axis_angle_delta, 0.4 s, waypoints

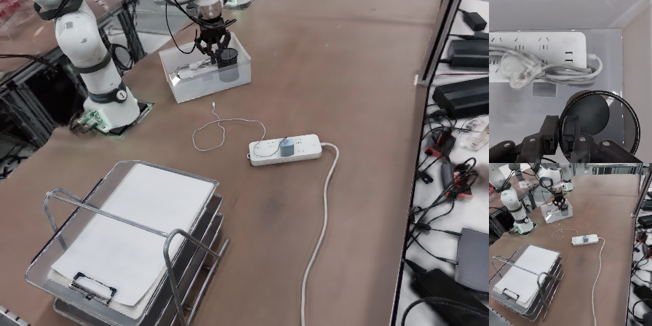R 258 309 103, -12 12 -99, 73 69 0, 4. Camera 877 -614 732, -35 57 -74, 90 41 -11

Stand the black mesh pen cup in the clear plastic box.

position: 0.0 0.1 -0.9; rotation: 0.87 0.48 0.11 0.3; gripper: 0.0
